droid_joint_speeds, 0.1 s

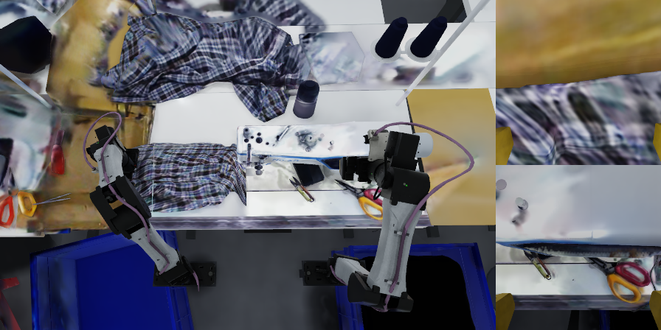R joints -12 76 97 -82 -7 -11, 276 -288 315, 48 2 -88, 1 -100 -1, 94. L joints 30 122 91 -59 -4 -61, 345 457 41, -3 7 -100, 100 0 -3, 94. Camera -3 15 1140, 32 2 -95, -1 -100 -2

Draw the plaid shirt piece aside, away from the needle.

[0.00, 0.00, 0.00, 0.00, 0.00, 0.00, 0.00, 0.00, 0.01, -0.03, 0.07, 0.00, 0.00, 0.00]
